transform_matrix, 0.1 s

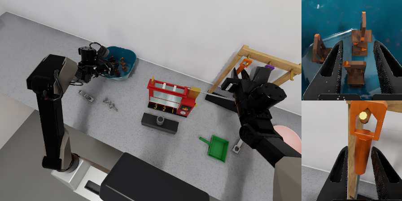R 559 -156 293, 95 28 -13, 28 -96 0, 29. L 523 403 99, 85 -24 -47, -28 -96 -1, 36. Camera 128 4 727, 38 18 -91, 42 -91 0
right matrix: 0.129 0.282 0.951 0.559 0.033 -0.959 0.280 -0.156 0.991 -0.005 -0.133 0.293; gripper: 0.029
left matrix: 0.448 -0.277 0.850 0.523 -0.134 -0.961 -0.242 0.403 0.884 -0.006 -0.467 0.099; gripper: 0.036

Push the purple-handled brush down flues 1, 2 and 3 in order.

right matrix: 0.130 0.281 0.951 0.560 0.039 -0.960 0.279 -0.157 0.991 0.001 -0.135 0.291; gripper: 0.031
left matrix: 0.447 -0.275 0.851 0.523 -0.134 -0.961 -0.240 0.403 0.884 -0.007 -0.467 0.099
